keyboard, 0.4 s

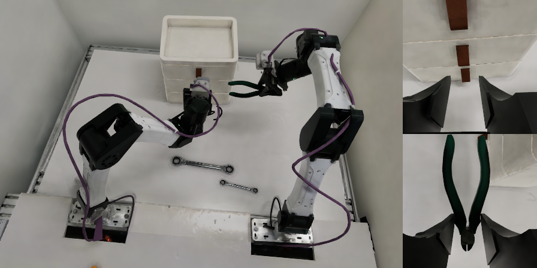R 222 676 534, -73 67 11, -2 -17 98, 40. L 6 755 555, 7 17 98, 100 0 -8, 41. Camera 896, 2 89 46, 100 -2 0

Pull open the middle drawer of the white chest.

R> d1 x40 L> a1 w9
